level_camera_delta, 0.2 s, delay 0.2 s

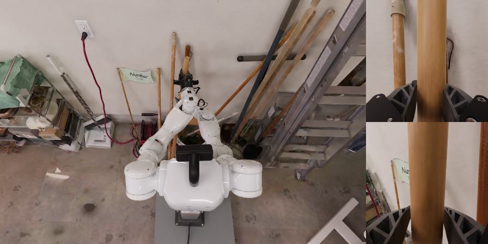R -45 1226 816, -70 12 71, 71 27 65, 36. L -5 1024 874, -10 7 99, 98 16 8, 26. Camera 2014, -1 89 46, 100 1 0

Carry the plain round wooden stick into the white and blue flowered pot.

R500489500499500500464 L501490500500500500474
